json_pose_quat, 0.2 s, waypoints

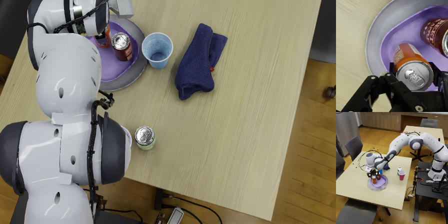R 705 207 94, 0 -1 -100, -87 -50 0, 58. Camera 260 -123 1222, 22 6 -97, 26 -97 0
{"arm": {"position": [0.705, 0.207, 0.094], "rotation": [0.003, 0.866, -0.500, 0.001], "gripper": 0.058}}

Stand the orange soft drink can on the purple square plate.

{"arm": {"rotation": [0.003, 0.866, -0.500, -0.001], "gripper": 0.024}}
